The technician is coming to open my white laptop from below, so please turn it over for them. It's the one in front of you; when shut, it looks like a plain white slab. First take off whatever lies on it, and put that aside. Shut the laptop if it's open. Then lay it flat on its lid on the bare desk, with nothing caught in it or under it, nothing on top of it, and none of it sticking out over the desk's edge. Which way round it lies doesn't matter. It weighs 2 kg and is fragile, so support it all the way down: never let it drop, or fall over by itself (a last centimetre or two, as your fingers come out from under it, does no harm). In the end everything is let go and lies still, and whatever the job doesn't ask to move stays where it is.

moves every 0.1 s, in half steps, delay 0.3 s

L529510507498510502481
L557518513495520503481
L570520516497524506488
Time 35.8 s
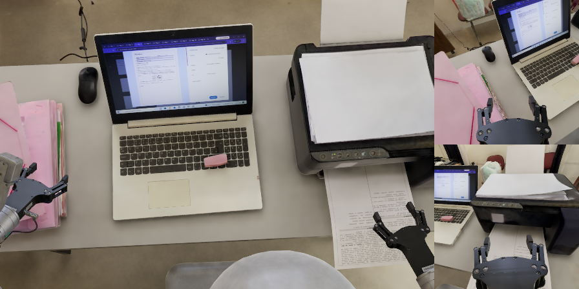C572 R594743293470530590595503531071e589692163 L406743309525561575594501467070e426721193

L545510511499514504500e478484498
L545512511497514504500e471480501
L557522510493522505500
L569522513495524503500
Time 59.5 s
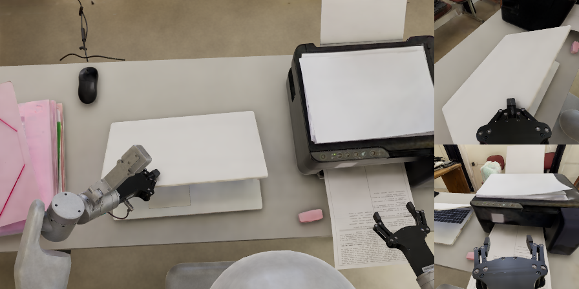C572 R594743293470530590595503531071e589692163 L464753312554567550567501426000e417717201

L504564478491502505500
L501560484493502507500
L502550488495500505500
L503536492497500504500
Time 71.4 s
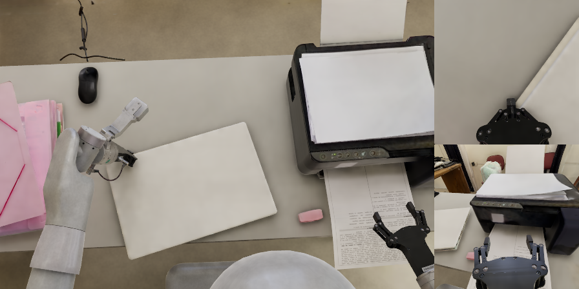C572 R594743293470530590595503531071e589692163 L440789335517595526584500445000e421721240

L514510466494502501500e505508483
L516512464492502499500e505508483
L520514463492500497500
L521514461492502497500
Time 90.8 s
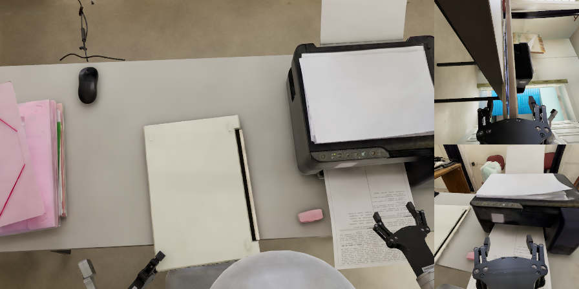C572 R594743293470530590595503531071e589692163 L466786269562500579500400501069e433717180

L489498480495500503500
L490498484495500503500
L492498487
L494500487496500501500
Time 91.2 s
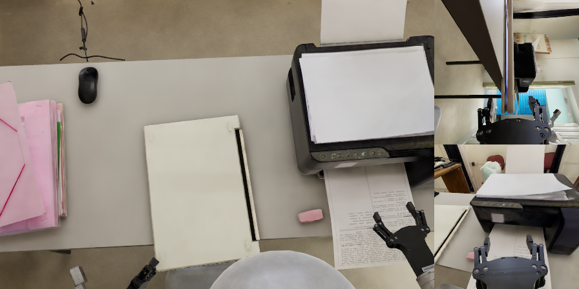C572 R594743293470530590595503531071e589692163 L463786265562507579504400505069e431712176

L494500489
L494498489495500503500
L493498491e487484494
L497498491e486490498
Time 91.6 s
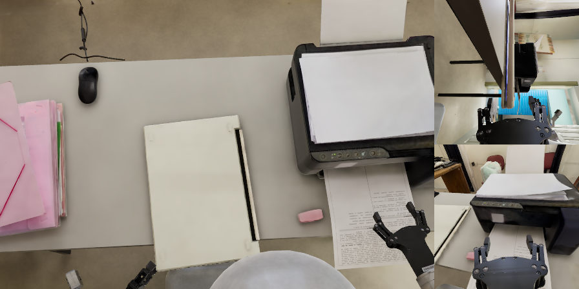C572 R594743293470530590595503531071e589692163 L461785262561510579506400508069e430710174

L501502492526508537500
L503502494553512572500
L500498498560512577500
L502498498562512577500
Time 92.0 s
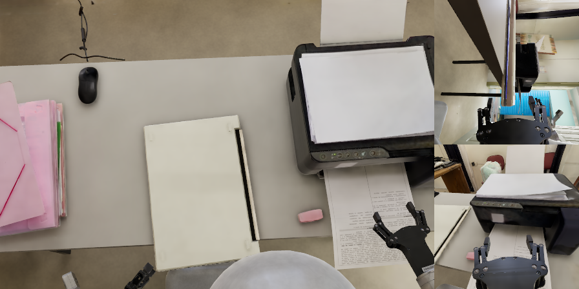C572 R594743293470530590595503531071e589692163 L460785261561512578513401505070e429708174

L500500500562512579500
L498500502562510579500
L498498502562510579500
L498500502562510577500
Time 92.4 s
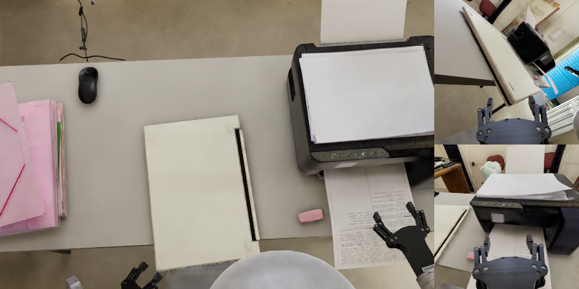C572 R594743293470530590595503531071e589692163 L460785261562513577563433461070e432709173

L497498504536504542500
L495500505507498507500
hold
hold
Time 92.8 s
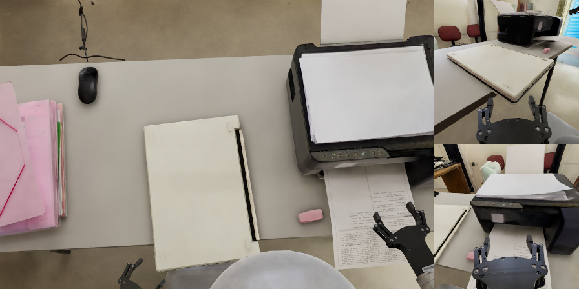C572 R594743293470530590595503531071e589692163 L460785260561513578579497438070e436711172

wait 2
L528502515
L554502529
L544496526
L522494524
L513496529e522512504
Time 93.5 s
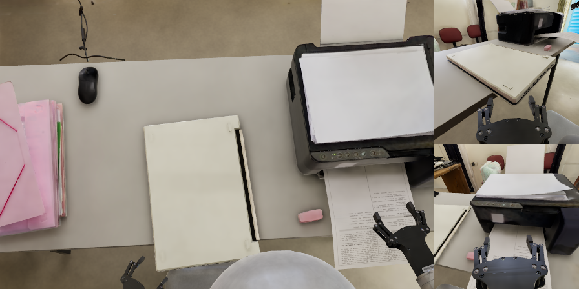C572 R594743293470530590595503531071e589692163 L463786262561514578579499438070e439712172

L521494544e527520511
L527494555
L526492563
L526492563
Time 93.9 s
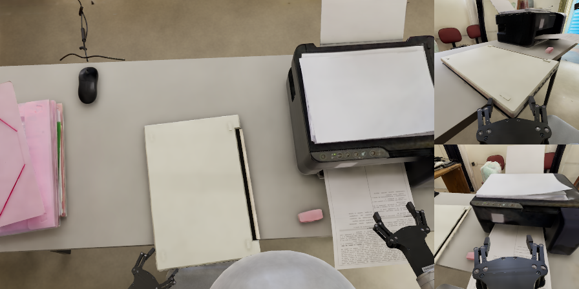C572 R594743293470530590595503531071e589692163 L468786267561514578579499439070e443715173

L527492557
L522492548
L518492539
L510492524
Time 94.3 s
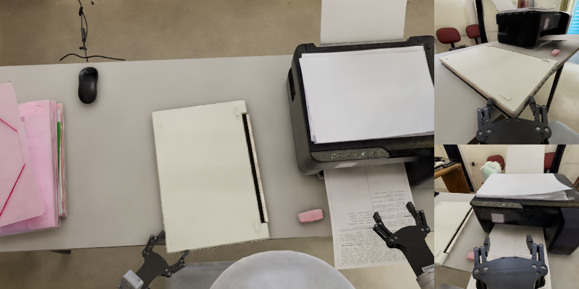C572 R594743293470530590595503531071e589692163 L473786277561514578579499438071e446719176

L509494522
L511496522
L510494524
L507496519
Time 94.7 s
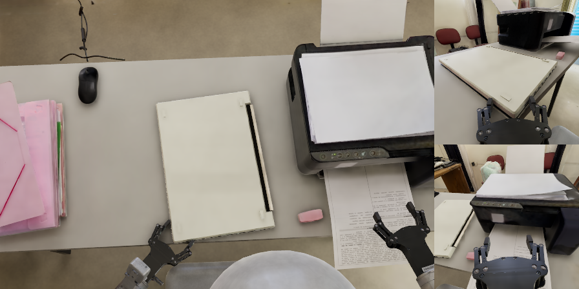C572 R594743293470530590595503531071e589692163 L476786284561514578579499439071e448721179

L507496517
L508496515
L506496513
L506496513
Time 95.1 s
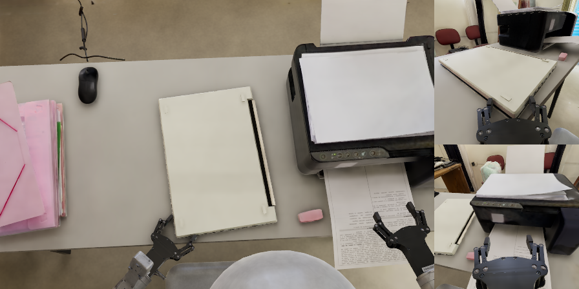C572 R594743293470530590595503531071e589692163 L478786287561514578579499438071e449723181

L506496513
L504496511
L503496507
L501496504
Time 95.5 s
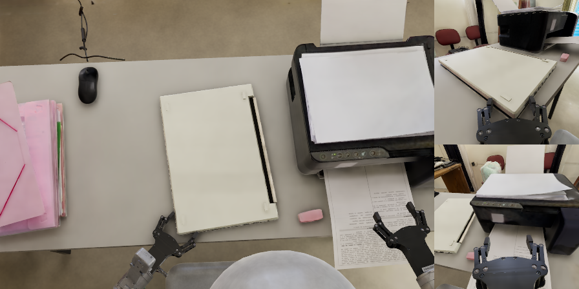C572 R594743293470530590595503531071e589692163 L479786289561513578579499439071e449723182

L501496504
L501496504
L501496504
L501496504
L500496502
hold
L482494477
L463492453500498502500
L461502443495500503500
L462480439486502510500
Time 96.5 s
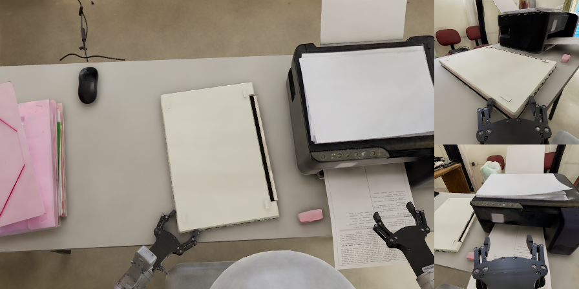C572 R594743293470530590595503531071e589692163 L479784290561512579579499439071e449723181

L456456436479502517500
L458440434477502518500
L462436437472502520500
L479464458484502512500
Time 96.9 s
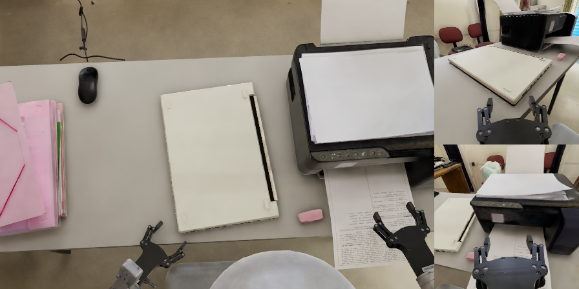C572 R594743293470530590595503531071e589692163 L471779281559519578580500440071e446715173

L493494479495502503500
L497506491
L499506492
L499506492
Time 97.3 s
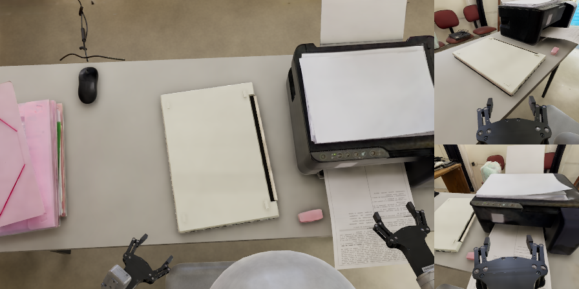C572 R594743293470530590595503531071e589692163 L465769273557533575580500439071e442700162

L499508492
L499506494
L499504496
hold
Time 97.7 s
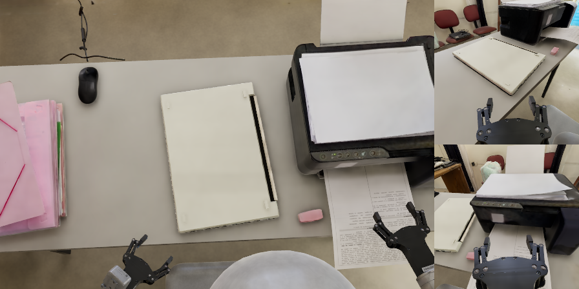C572 R594743293470530590595503531071e589692163 L465769272557534575580500439071e442700161

hold
hold
hold
hold
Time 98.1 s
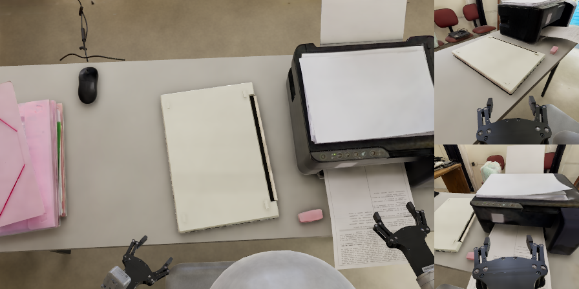C572 R594743293470530590595503531071e589692163 L465770272557534575579500439071e442700161

hold
hold
hold
hold
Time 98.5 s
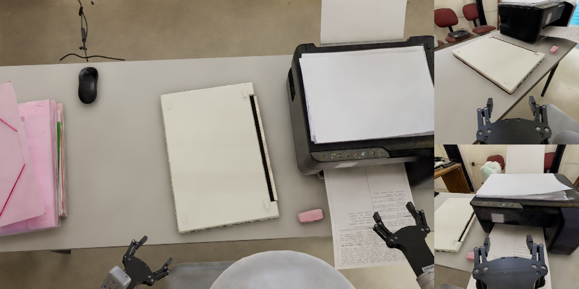C572 R594743293470530590595503531071e589692163 L465770272557534574579500439071e442700161

hold
hold
hold
hold
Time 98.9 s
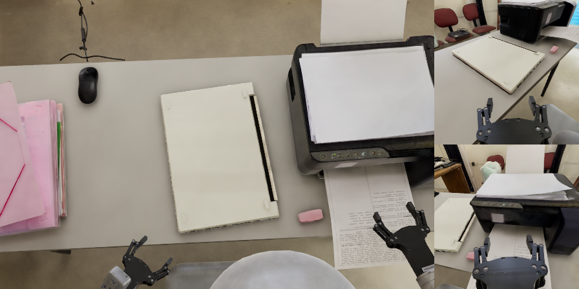C572 R594743293470530590595503531071e589692163 L465770272557534574579500439071e442700161

done
